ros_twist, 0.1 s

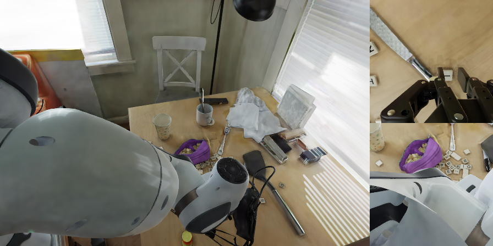R 528 -203 28, -1 2 -100, -79 -61 -1, 28. Camera 325 -344 723, 37 61 -70, 86 -51 1

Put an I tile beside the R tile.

twist: {linear: {x: 0.002, y: 0.001, z: -0.017}, angular: {x: 0.00, y: 0.00, z: 0.00}}
gripper: {position: 0.028}
